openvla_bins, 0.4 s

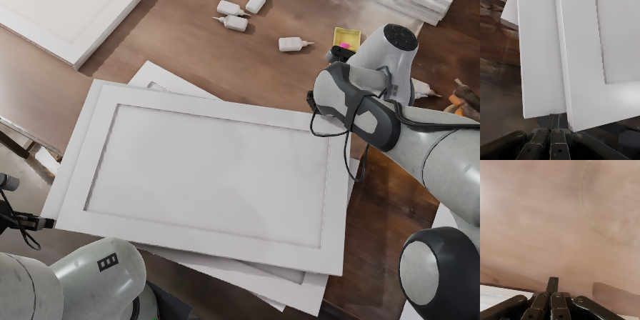R 207 -118 1036, -23 30 93, 95 26 15, 0. L -444 146 909, 44 23 87, 88 9 -47, 1. Camera 955, 0 -37 -93

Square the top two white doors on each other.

128 109 131 135 130 122 0 120 115 109 140 124 118 1
